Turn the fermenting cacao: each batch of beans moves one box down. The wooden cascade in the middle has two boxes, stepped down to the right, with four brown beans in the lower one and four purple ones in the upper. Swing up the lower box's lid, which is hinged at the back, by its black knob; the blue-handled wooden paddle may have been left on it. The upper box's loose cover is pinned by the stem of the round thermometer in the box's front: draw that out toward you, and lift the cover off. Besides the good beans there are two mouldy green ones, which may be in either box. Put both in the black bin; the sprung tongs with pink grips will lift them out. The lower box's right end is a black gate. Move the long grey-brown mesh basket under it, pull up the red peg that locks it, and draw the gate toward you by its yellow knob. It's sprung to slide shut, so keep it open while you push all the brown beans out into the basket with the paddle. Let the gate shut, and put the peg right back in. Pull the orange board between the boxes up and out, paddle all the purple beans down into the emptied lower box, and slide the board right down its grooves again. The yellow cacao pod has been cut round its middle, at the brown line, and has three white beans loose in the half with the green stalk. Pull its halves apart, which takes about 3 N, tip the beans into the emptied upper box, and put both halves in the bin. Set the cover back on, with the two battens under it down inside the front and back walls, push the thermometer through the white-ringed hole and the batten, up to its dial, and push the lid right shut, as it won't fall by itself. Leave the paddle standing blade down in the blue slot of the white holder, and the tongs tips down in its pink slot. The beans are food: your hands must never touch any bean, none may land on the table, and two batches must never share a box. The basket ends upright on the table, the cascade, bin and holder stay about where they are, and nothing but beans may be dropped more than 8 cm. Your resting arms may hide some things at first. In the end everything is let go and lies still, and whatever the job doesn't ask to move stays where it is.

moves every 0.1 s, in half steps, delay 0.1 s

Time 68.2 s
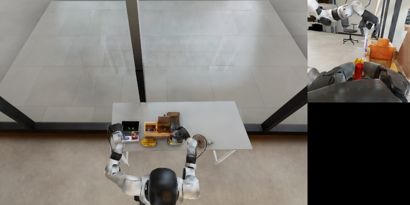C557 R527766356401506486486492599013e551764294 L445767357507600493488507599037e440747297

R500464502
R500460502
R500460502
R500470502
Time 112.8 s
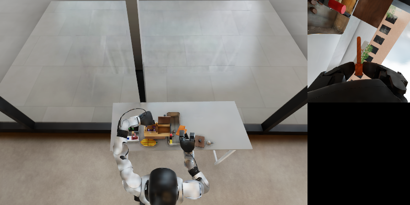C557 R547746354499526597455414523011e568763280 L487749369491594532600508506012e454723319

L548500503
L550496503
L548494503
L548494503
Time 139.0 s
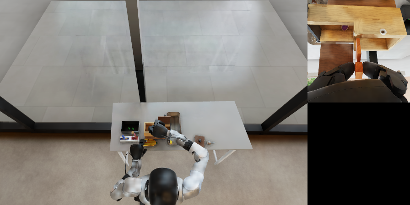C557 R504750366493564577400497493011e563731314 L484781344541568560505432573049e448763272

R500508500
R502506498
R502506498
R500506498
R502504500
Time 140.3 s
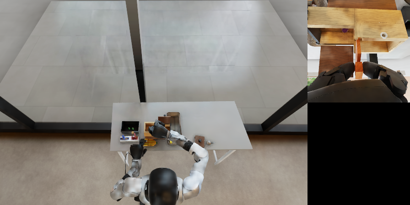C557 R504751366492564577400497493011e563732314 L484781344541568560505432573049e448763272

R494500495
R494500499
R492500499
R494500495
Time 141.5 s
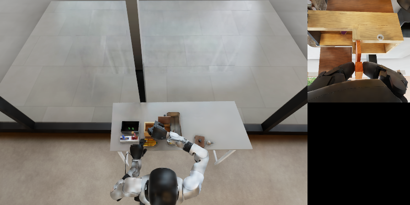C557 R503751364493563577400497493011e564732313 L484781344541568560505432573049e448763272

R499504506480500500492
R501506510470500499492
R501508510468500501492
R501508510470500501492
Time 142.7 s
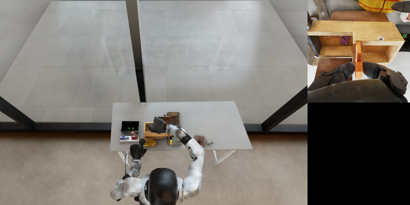C557 R503755368493587549400494495011e557727317 L484781344541568560505432573050e448763272

hold
hold
hold
hold
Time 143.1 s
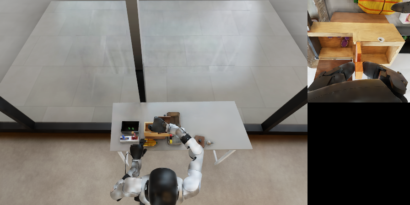C557 R503755369492588547400494495011e556727317 L484781344541568560505432573050e448763272

hold
hold
hold
hold
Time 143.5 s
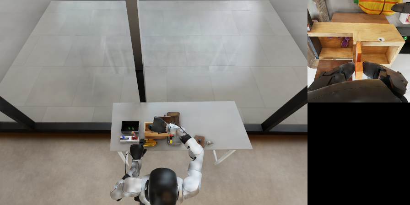C557 R503755369493589546400494495011e556727317 L484781344541568560505432573050e448763272

R500508498502500500492
R500516496
R500514498
R500516498
R500518498
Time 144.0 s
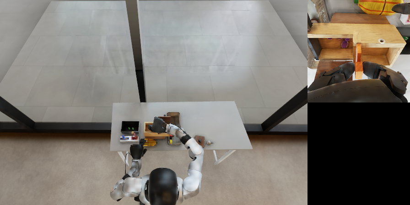C557 R503756368493588547400494495011e556728317 L484781344541568560505432573050e448763272

R500520500
R498520500
R498522500
R500518502
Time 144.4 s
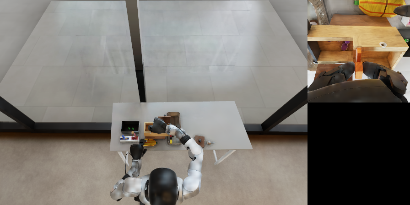C557 R503759369493588547400495495011e555729317 L484781344541568560505432573050e448763272

R500510502
R500510500
R498510498
R498510498
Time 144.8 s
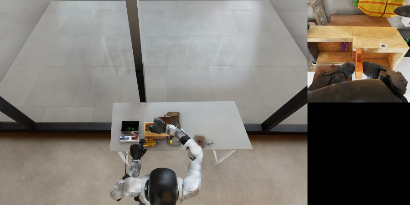C557 R503759369492588547400494495011e555729317 L484781344541568560505432573050e448763272

R498510498
R498510498
R498510498
R500508498
R500508498
R498508498
R500508498
R500508498
R498508498
R500508498
R500504498 L501506508
R500500500 L503512514
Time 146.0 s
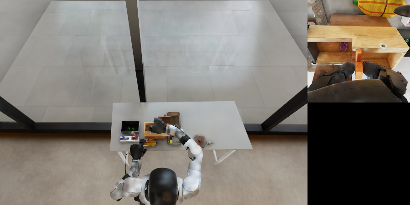C557 R503759369492588547400494495011e555729317 L484781344541568560505432573050e448763273

R500502500496500498525 L504518520
R500502500498500498525 L506520519
R500502500498500500519 L506520519
R498492502502500504514 L506520521
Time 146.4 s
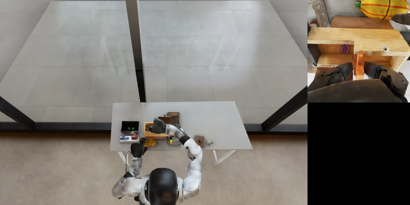C557 R504761369494589545400496495019e555729317 L485784347541568561505432573050e449764275

R498476496502500504510 L506520521
R497460490502500504508 L504522520
R497448486502500504507 L503514512
R495444485504500504506 L501506506
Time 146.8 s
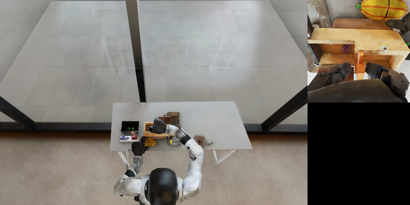C557 R504758367495589545400496495025e556728317 L486787350541568560505432573050e451765279

R497446494480524518512
R500450502457546532512
R503450508442562543516 L502498502500502498460
R507454509439564544514 L502500502500502500460
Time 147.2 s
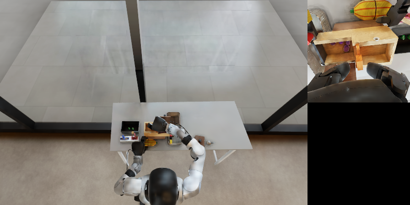C557 R504751366493595532402488514030e558727316 L486788351541568560505432574047e451765279

R505456509437566544517 L502500500500500500460
R507456509437566544515 L500500500500500500460
R509456509437568544518 L500498500500500500460
R511458511438568542515
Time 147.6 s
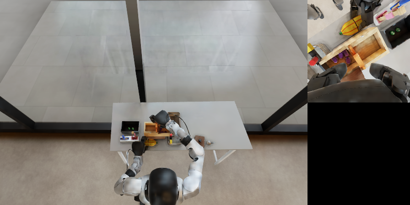C557 R506746367476597500421480558042e557728317 L486788351542568560505432574045e452765279

R511456511438568542518
R513456511438568542515
R515458512438568540518
R517462512436568540515
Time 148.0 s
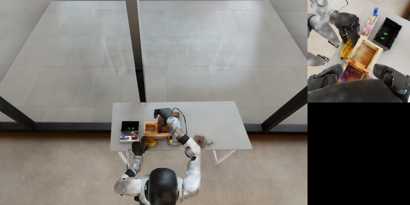C557 R506739368449583479455495589054e552725318 L486788351542568560505433574045e451765279

R515476510459546526512
R512490505481524512509
R506496503498506500507
R502494502502502498506
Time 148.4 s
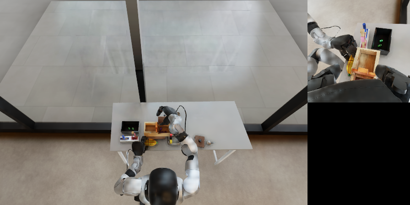C557 R508736369432569475477512597061e548721319 L486787351542568560505432574045e451765279

R502492502504502498506
R502492502504500498506
R502494502504500498505
R502494504504500498505
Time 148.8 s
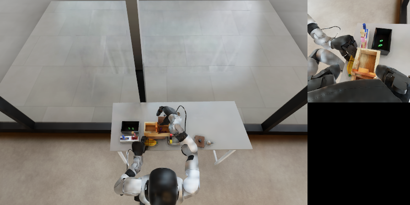C557 R508736369432569475477512597062e547721319 L486787351542568560505432574045e451765279

R504496502502502498505
R502498502502502498505
R502502500500500498505
R502502500500500498505
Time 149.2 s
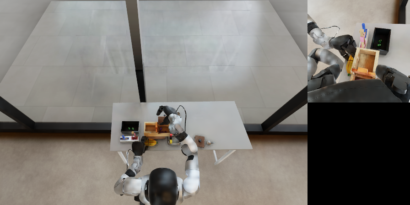C557 R508735369432570477478511597062e547720319 L486788351542568560505433574045e451765279

R500502500500500500505
R500500500500500500505
R500500500500500500505
R500500500500500500505 L499480492
R500500500500500500505 L500460482
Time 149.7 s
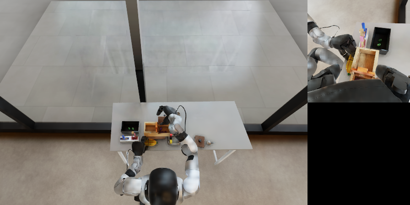C557 R508735370433570477478511597062e547720319 L486787350542569560505433574045e451764279

R500500500500500500505 L500444478
R500500500500500500505 L502438478
R500500500500500500505 L501408488
R500500500500500500505 L500380496
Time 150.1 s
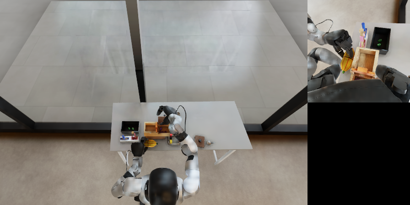C557 R508735370433570477478511597062e547720319 L486779346542569559505434575045e448763276

R500500500500500500505 L502360504510498503490
R500500500500500500505 L501358508513496507490
R500500500498500500505 L510374525532494523490
R500500500500500500505 L516392540549492535490
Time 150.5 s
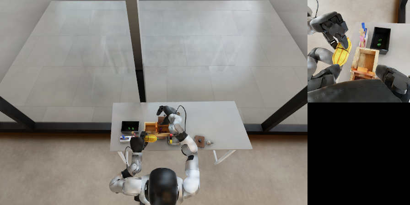C557 R508735370433570477478511597062e547720319 L488752348539565565509427568045e446760285

R500500500500500500505 L521428552560492546490e520488562
R498500500500500500505 L520454560565490551490e524494547
R500502500500500500505 L524466563569492553490
R500502500500500500505 L528462565573492555490
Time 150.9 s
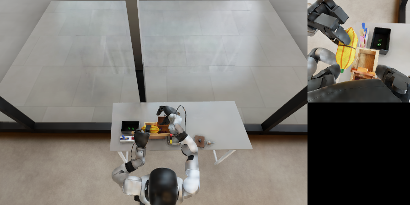C557 R508735370433570477478511597062e547720319 L492742357523548585527413542045e449757295

R500500500500500500505 L518478542547494537490
R500502500500500500505 L506492521522496518490
R500502500500500500505 L499496506506498505490
R500502500500500500505 L500494504
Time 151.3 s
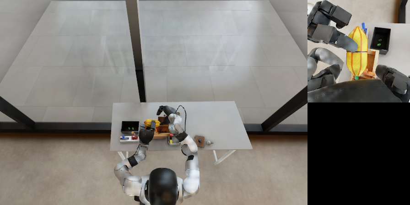C557 R508735370433570477478511597062e547720319 L495739363514529595543412521045e451756300

R500500500498500500505 L500492502
R500500500500500500505 L500492504
R500500500500500500505 L500494504
R498498498500498500505 L498496502
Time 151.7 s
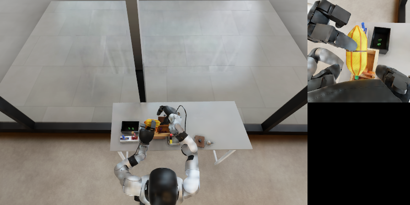C557 R508735370433570477478511597062e547720319 L495738363514529595544412520045e451756301

R500500500500500500505 L498496500
R500500500500500500505 L500496500
R500500500500500500505
R500500500500500500505
R500500500500500500505
R500500500500500500505
R490512497500502500505
R478522494500502502505
R473530493500504502505
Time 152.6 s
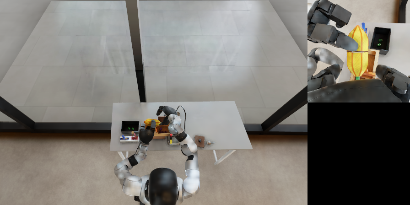C557 R507736369433570477478511597062e547721319 L495738363513528595544412520045e451756301

R471528493500504502505
R471528493500504500505
R473528493500504500505
R484518496500504500505
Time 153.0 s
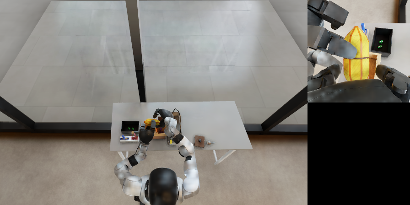C557 R502742368432570477479512597062e544725319 L495738363513528595544412520045e451756301

R494508499502502500505
R500502500502502500505
R498500498500500500505
R498500500500500500460
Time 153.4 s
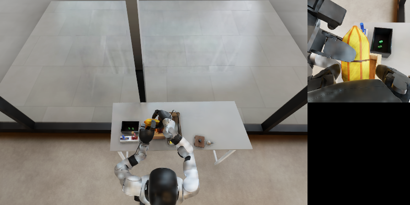C557 R500744367432570479481511597062e543726319 L495738363513528595544412520045e451756301

R498500500500500500460
R498500500500500500460
R500498502502500500460 L504500498
R500498502502500500460
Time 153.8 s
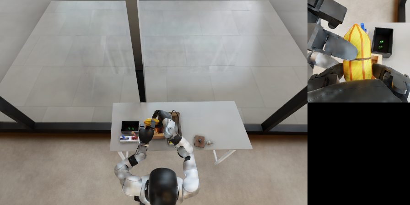C557 R500744367432570478480512597045e543726319 L494738364512528595543412520045e451756301

R500498500502500500460
hold
hold
hold
